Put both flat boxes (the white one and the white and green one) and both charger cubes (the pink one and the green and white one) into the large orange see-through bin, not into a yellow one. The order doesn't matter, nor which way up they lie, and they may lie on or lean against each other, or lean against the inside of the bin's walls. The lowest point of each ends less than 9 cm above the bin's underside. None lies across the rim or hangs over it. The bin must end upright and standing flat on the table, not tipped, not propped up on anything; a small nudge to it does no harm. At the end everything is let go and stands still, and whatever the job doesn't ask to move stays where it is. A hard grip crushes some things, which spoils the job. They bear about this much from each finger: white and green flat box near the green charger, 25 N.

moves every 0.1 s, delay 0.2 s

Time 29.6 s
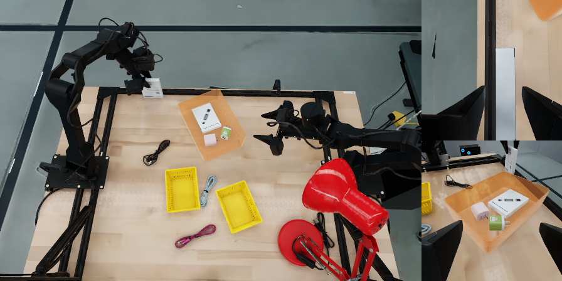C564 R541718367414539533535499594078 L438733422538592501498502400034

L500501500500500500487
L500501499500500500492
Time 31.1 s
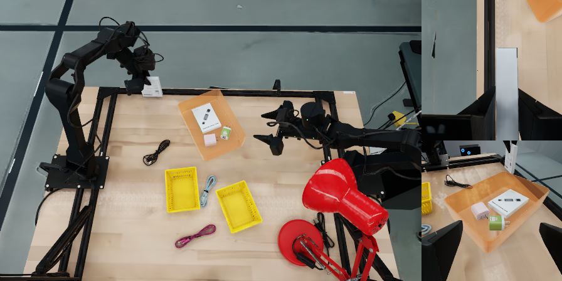C564 R541718367414539533535499594078 L439730421538593501499502400016

L550467482508488502490
L561470479510485502490
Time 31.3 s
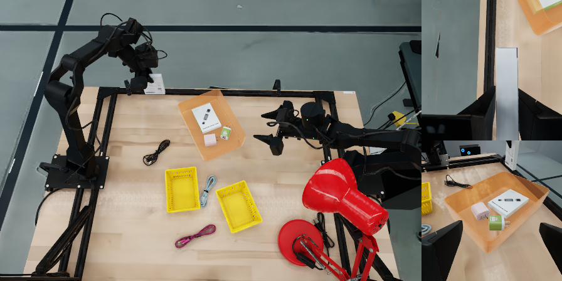C564 R541718367414539533535499594078 L444724419537593505503504400016

L562473479510484502490
L563482479510483501490
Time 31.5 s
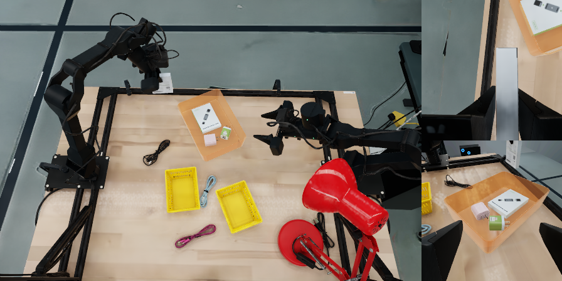C564 R541718367414539533535499594078 L455718415534593513511510401016

L564488477511484501490
L557496480510486501490
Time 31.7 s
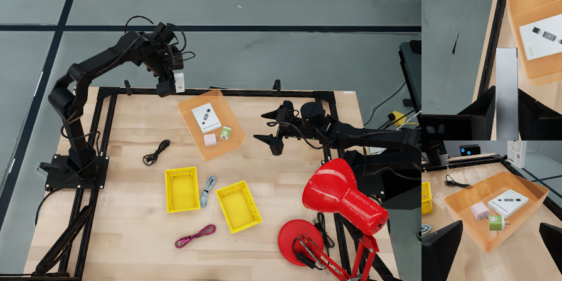C564 R541718367414539533535499594078 L468714410531592523521517404016

L551500483509487500490
L532510490506492499490
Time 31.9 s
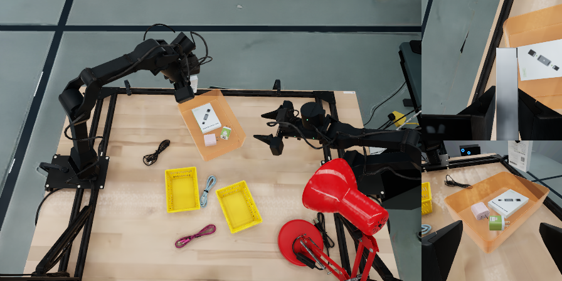C564 R541718367414539533535499594078 L483712404525590536533526410016

L518519495503495499490
L506527500
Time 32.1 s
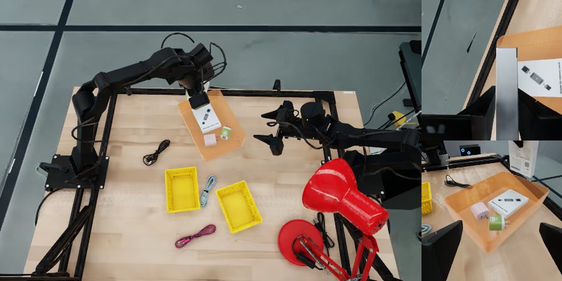C564 R541718367414539533535499594078 L489714402523589540538530412016

L502532501
L501530500
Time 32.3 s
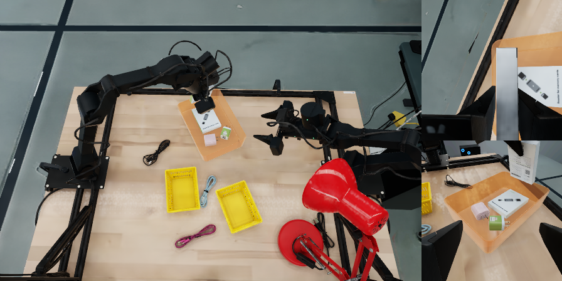C564 R541718367414539533535499594078 L492718401522588542540531414016

L501525500
L501515500
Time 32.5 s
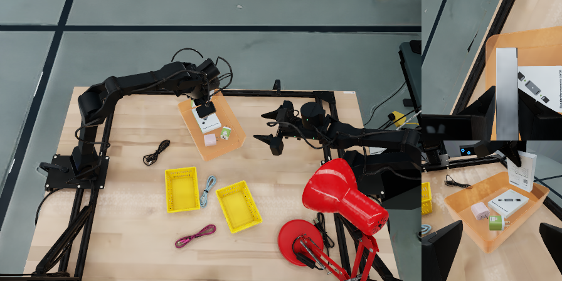C564 R541718367414539533535499594078 L492725401522588542541531414016

L500508501
hold
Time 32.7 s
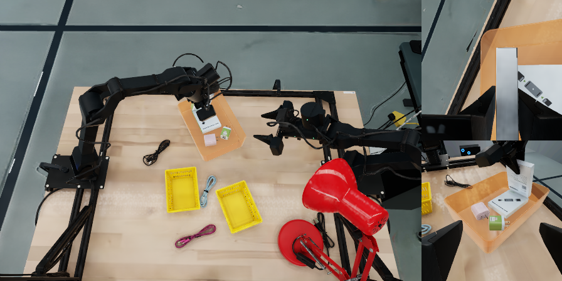C564 R541718367414539533535499594078 L492730401522588542541531414016

hold
hold
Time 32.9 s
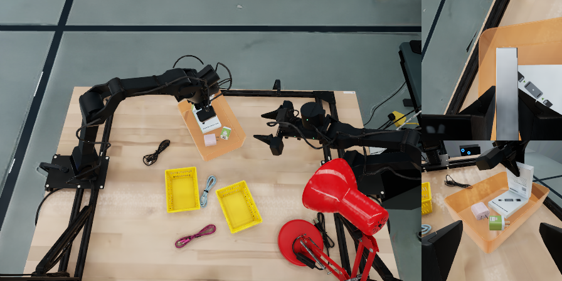C564 R541718367414539533535499594078 L492730401522588542541531414016

hold
L500500500500500501514
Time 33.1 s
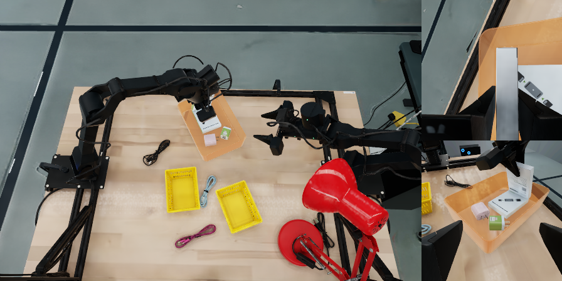C564 R541718367414539533535499594078 L492730401522588543541531414016

L500500500500500500509
L501500500500501500506
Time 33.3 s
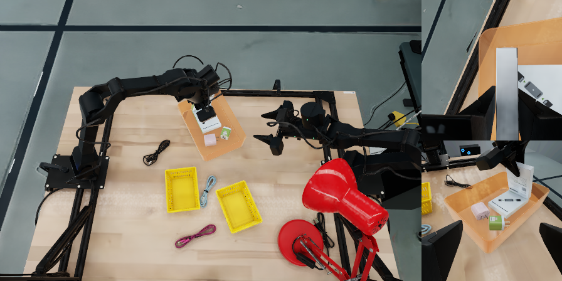C564 R541718367414539533535499594078 L492731401522588542541531414016

hold
L501497500
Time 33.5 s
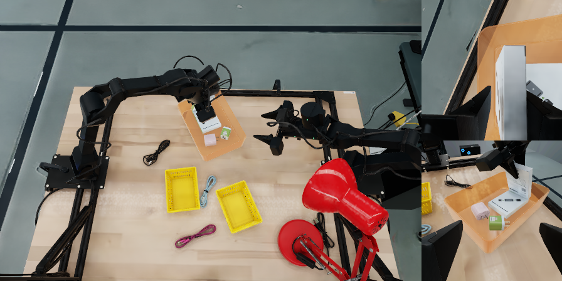C564 R541718367414539533535499594078 L492731401522588542541531414025

hold
L501499499
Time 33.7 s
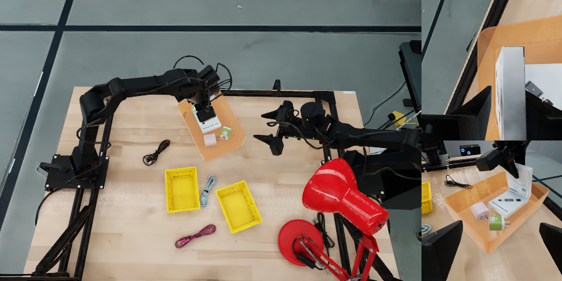C564 R541718367414539533535499594078 L492731401522588542540531414024

L501500497
L504502492500500500511
L506503487500499500511
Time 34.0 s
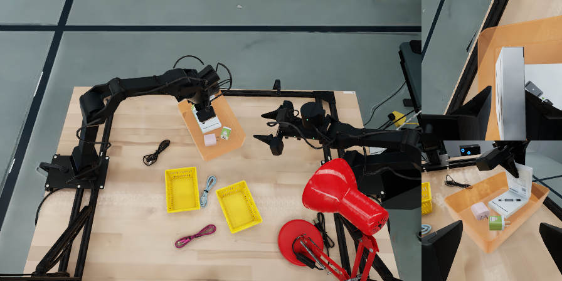C564 R541718367414539533535499594078 L492731401522588542540531414024

L508507483500499500517
L509509482500500500511
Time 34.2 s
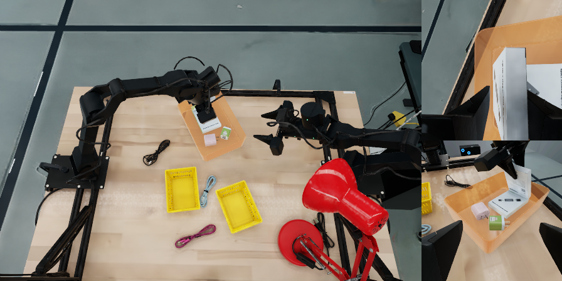C564 R541718367414539533535499594078 L493731399522588542540531414030

L508513483500500500514
L508515484500500500509
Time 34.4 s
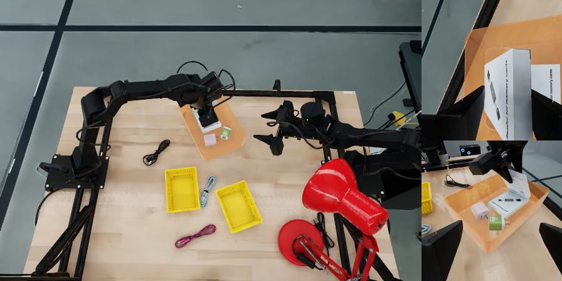C564 R541718367414539533535499594078 L495732396522588542541531414041

L507518486500500500510
L506518487500500500506
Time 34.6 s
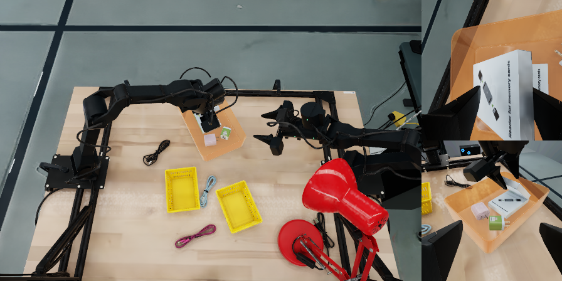C564 R541718367414539533535499594078 L497736391522588542540531414051

L505516490
L504514491
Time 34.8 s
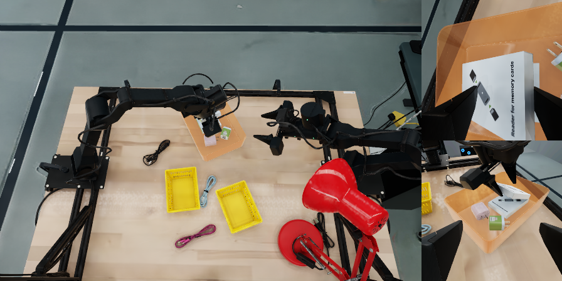C564 R541718367414539533535499594078 L498738389523588542540531414055

L503510495
L501507497
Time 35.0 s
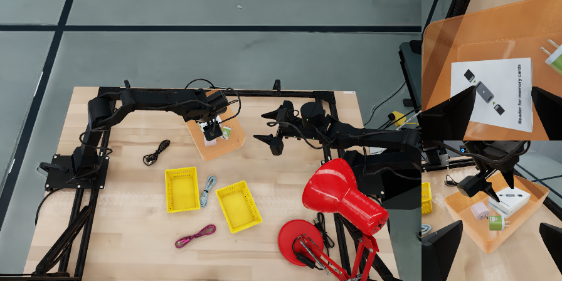C564 R541718367414539533535499594078 L499742387522588542540531414057

L502503494
L504501490
